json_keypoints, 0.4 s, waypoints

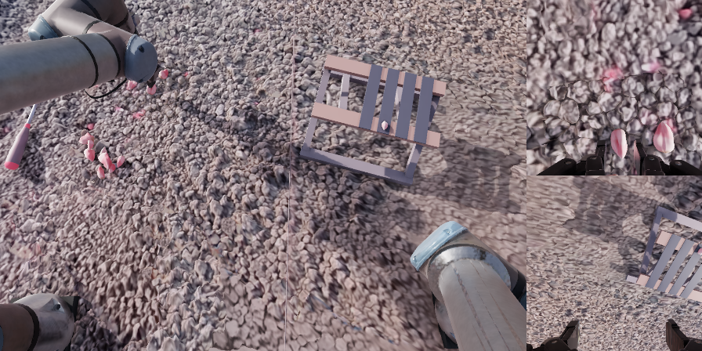R 380 -539 418, 47 2 -88, -2 100 1, 88. L 619 293 48, 0 0 -100, 48 88 0, 31. Camera 66 -5 764, 34 -2 -94, -3 -100 1
{"right": {"points": [323.4, -541.3, 524.1, 381.1, -592.5, 417.6, 379.2, -485.0, 419.3]}, "left": {"points": [618.9, 292.8, 168.4, 631.2, 315.3, 48.4, 606.5, 270.2, 48.4]}}

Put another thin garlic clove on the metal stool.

{"right": {"points": [323.4, -541.3, 524.1, 381.1, -592.6, 417.7, 379.3, -485.0, 419.3]}, "left": {"points": [475.8, 316.3, 189.8, 491.8, 336.4, 69.8, 460.1, 295.9, 69.8]}}
